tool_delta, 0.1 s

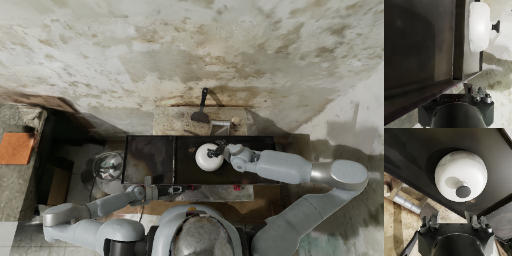R 127 1124 356, -33 83 44, -76 4 -65, 59. L 0 1287 154, 92 37 15, 37 -93 0, 54. Camera 1326, 2 93 38, 100 -2 0

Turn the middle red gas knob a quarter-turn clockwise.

R466484510507498510501 L501500513500500500496
